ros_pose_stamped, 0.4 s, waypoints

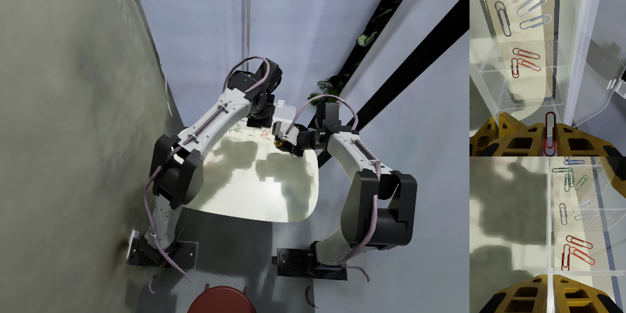R 368 -111 94, 24 70 -68, 97 -15 19, 2. L 418 -67 147, 22 -34 -91, 95 -14 29, 7. Camera 8 16 817, 38 2 -92, 7 -100 1
right_pose: {position: {x: 0.3676, y: -0.1109, z: 0.0940}, orientation: {x: -0.672, y: -0.622, z: -0.354, w: 0.190}}
right_gripper: {position: 0.0023}
left_pose: {position: {x: 0.4178, y: -0.0674, z: 0.1474}, orientation: {x: 0.756, y: 0.621, z: -0.022, w: 0.208}}
left_gripper: {position: 0.0069}

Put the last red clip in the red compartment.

right_pose: {position: {x: 0.3676, y: -0.1109, z: 0.0939}, orientation: {x: -0.672, y: -0.622, z: -0.354, w: 0.190}}
right_gripper: {position: 0.0000}
left_pose: {position: {x: 0.4144, y: -0.0739, z: 0.1000}, orientation: {x: 0.760, y: 0.629, z: -0.041, w: 0.158}}
left_gripper: {position: 0.0030}
